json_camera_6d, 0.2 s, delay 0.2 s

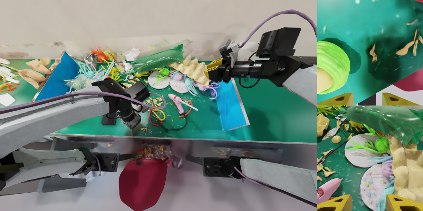R 211 -154 423, -71 -25 66, 58 -74 34, 29. L -127 78 487, -3 45 89, 75 61 -28, 23. Camera 550, -2 -42 -91
{"right": {"position": [0.211, -0.154, 0.423], "rotation": [-0.404, -0.625, -0.668, 0.579, -0.740, 0.342], "gripper": 0.029}, "left": {"position": [-0.127, 0.078, 0.487], "rotation": [0.664, -0.659, 0.354, 0.747, 0.605, -0.275], "gripper": 0.023}}

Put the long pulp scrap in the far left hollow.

{"right": {"position": [0.211, -0.154, 0.423], "rotation": [-0.404, -0.623, -0.669, 0.579, -0.741, 0.341], "gripper": 0.029}, "left": {"position": [-0.121, 0.093, 0.517], "rotation": [0.606, -0.725, 0.327, 0.795, 0.548, -0.261], "gripper": 0.022}}
